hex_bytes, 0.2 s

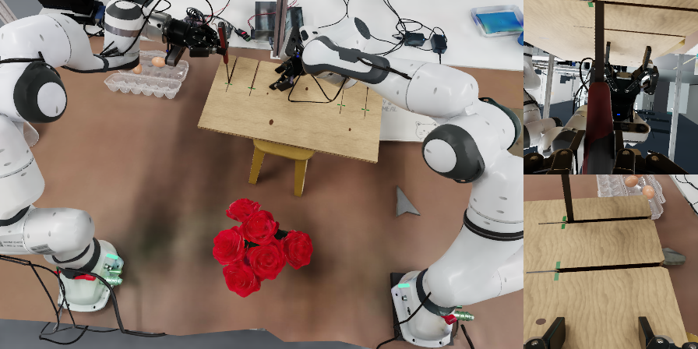R 61 939 823, -62 76 17, 26 0 96, 71. L -105 813 833, 96 16 -24, 22 11 97, 30. Camera 1196, 2 90 44, 100 -2 0

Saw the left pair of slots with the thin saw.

80080080080080080033E79379B7F17F67FC830FF7
